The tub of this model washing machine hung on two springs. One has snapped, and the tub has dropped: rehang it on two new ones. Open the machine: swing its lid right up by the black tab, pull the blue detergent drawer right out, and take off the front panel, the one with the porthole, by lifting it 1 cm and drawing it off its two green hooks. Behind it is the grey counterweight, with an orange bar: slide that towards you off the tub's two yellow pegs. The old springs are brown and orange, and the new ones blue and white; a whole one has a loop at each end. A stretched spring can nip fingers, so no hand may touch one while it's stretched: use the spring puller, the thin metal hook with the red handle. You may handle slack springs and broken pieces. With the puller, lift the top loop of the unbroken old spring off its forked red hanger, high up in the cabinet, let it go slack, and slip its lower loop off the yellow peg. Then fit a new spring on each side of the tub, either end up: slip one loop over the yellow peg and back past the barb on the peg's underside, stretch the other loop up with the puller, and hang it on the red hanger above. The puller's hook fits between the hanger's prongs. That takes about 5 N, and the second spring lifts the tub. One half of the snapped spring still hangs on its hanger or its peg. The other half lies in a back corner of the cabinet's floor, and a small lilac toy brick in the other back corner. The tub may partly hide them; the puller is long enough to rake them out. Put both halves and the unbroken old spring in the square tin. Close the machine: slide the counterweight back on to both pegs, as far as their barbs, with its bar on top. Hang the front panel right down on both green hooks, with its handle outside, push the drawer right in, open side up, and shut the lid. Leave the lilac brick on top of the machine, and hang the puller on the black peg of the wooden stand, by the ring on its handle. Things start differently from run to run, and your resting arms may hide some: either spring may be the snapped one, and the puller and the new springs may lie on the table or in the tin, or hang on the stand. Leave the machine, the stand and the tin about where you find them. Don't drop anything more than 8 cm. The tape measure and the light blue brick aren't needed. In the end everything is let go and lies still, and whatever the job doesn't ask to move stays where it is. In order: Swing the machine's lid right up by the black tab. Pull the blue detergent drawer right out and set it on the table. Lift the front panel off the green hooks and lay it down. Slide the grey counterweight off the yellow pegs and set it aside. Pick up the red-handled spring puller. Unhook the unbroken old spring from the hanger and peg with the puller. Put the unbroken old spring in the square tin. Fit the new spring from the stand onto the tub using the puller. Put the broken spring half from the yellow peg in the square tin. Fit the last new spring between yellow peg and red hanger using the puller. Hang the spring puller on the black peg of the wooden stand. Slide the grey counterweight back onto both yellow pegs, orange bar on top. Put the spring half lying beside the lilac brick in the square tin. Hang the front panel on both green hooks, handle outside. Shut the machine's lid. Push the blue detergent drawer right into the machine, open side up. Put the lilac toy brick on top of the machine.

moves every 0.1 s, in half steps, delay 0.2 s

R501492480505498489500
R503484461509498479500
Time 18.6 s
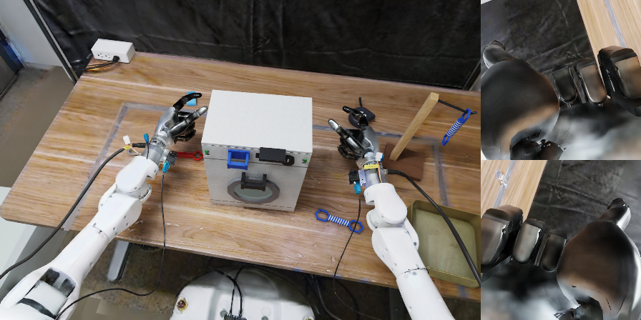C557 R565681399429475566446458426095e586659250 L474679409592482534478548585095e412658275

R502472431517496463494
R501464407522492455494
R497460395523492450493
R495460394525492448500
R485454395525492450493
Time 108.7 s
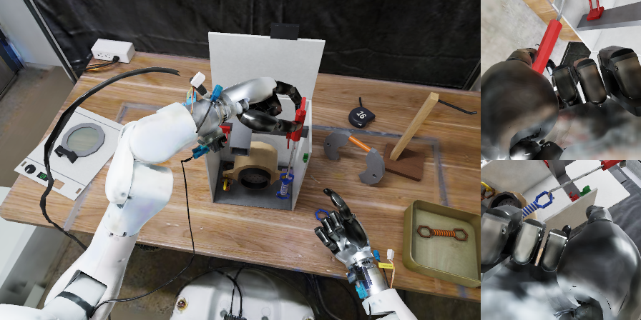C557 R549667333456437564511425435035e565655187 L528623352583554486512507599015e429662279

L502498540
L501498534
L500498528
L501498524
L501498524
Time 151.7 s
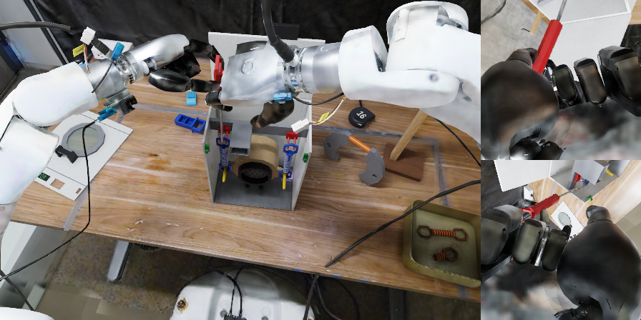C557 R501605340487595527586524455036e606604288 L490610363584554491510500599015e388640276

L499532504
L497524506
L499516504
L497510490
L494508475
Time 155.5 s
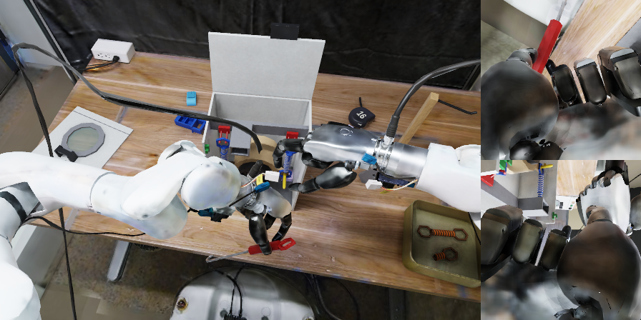C557 R523638327429569486546530416036e620620234 L517667302499589455544541580015e410620314

R576610477455516543500 L510586416519556532490e634444546
R573612476455516543500 L496576444522558527490
R569616472457516542500 L488568455520560526490
R565616471459518542500 L472558472515558524490
R562616469459518542500 L464550485515558522490e556444510
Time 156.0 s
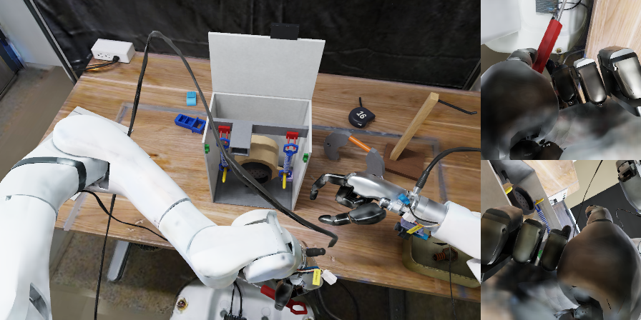C557 R542661322408530477527509404036e613635224 L522686281462590479568543559015e438611325

R549592475469516535500 L450542505513558522490e538434511
R534574481477512525500 L442536518511560523490
R517538492490506514500 L430530536509558523490
R506516497496502503500 L421524541507558523490
L409518557506558525490
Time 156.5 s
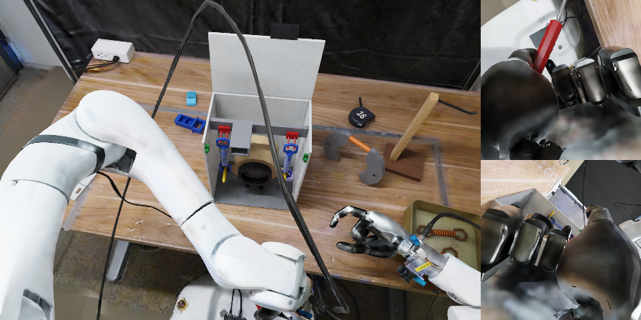C557 R554682316401497485515490402036e604646223 L511697279444581513582553523015e449600327

L403514568504556526490
L398508577504552526490
L394504579502550526490
L412502565501540522490
L433500552503528518490
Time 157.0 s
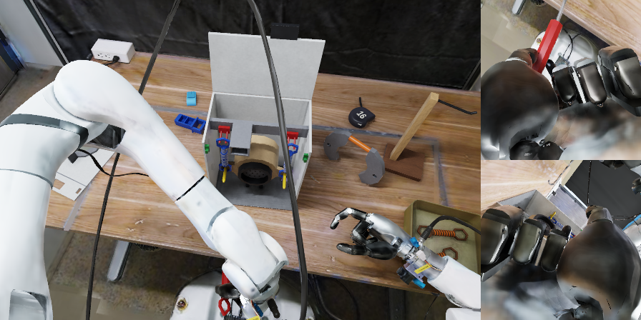C557 R554683316401496486515489402036e603647223 L489701292443569545571569484015e446587328

L463500527501514510490
L485500510
hold
hold
hold
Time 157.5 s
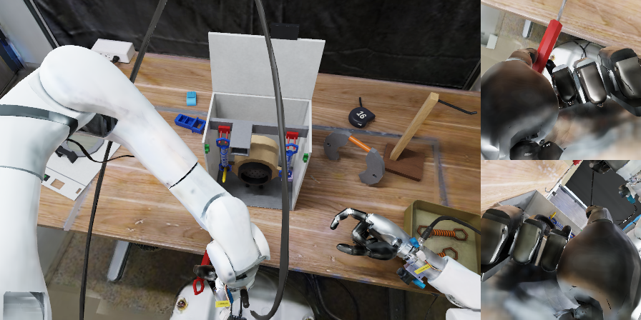C557 R554683316401496486515489402036e603647223 L478701301445563555560576474015e444581328

L501502522
L504504544
L508504574
L508506588
L509506596502496500490
L509506596e490512501
L511504593e494518503
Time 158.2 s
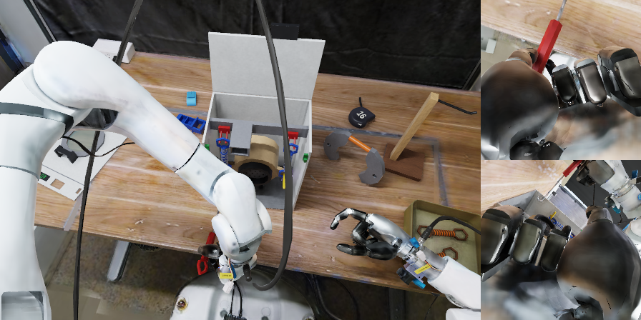C557 R554683316401496486515489402036e603647223 L480702314446563555560575472015e443580328

L514506587500496500490
L512506569
L510504557
L508502541
L507500537
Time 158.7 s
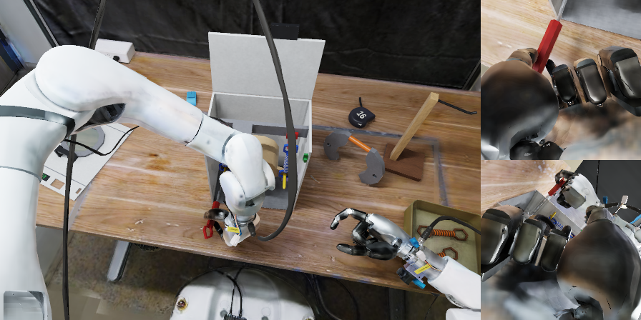C557 R554683316401496486515489402036e603647223 L482703335444562555560576474015e443582328

L505512522
L503524508
L501532496
L499534494e498536500
L497522496e496526501
